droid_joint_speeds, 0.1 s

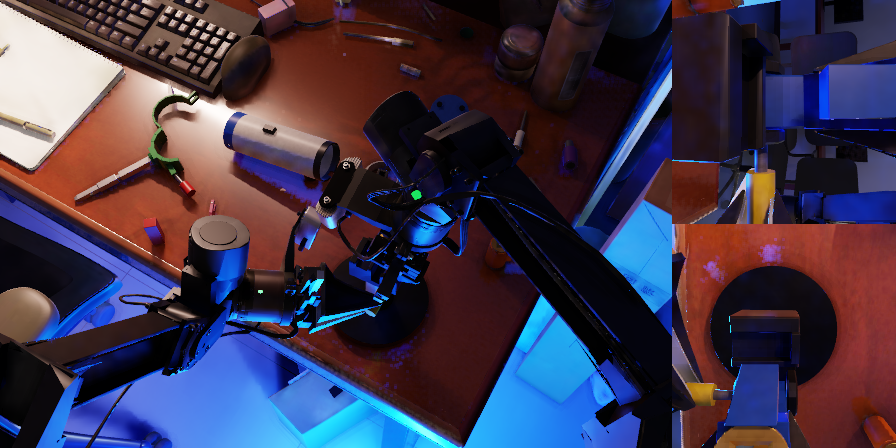R joints 34 120 123 -81 -5 -31, 362 -43 150, 9 20 -98, 91 -42 0, 24. L joints -25 105 50 31 60 -60, 319 -12 114, 4 -97 -22, -11 -22 97, 12. Camera 2 -4 879, 48 4 -88, 2 -100 -3

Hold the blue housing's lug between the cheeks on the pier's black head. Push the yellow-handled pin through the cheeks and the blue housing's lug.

[0.00, -0.01, -0.01, 0.00, 0.00, 0.00, 1.00, 0.00, 0.04, 0.09, -0.05, 0.00, 0.00, 1.00]
